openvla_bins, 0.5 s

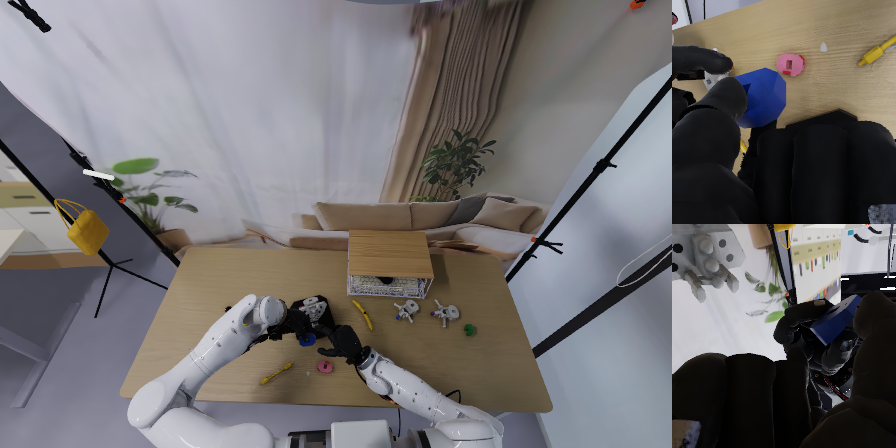R -52 394 1060, -98 13 12, 13 99 -1, 58, tips -16 -109 213, 0 -179 209, -20 -127 106, -7 -125 94, 13 -116 90. L -102 384 1049, 67 74 6, -9 0 100, 18, tips -12 138 205, 4 160 197, -19 130 105, -5 128 94, 12 123 87. Camera 1270, 1 -67 -74

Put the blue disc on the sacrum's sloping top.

109 131 129 128 127 129 146 128 128 128 128 128 128 128 128 128 128 128 128 128 128 128 128 128 128 128 128 128 0 128 128 128 128 128 128 128 128 128 128 128 128 128 128 128
